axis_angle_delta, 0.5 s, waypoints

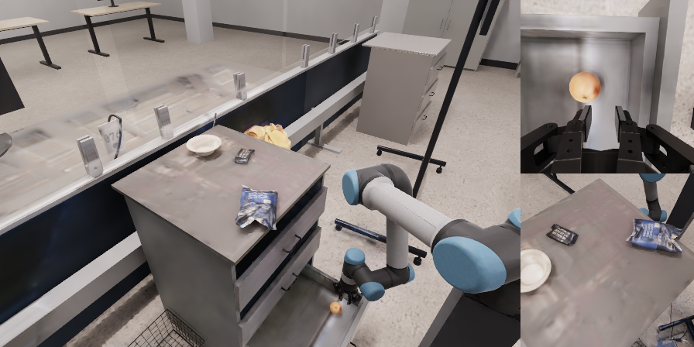R 377 -119 250, -2 0 -100, -100 1 2, 26. Camera 204 724 1511, 49 -65 -59, -81 -59 -2

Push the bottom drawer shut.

position: -3.9 -0.2 0.8; rotation: -0.12 0.99 0.01 1.3; gripper: 2.1
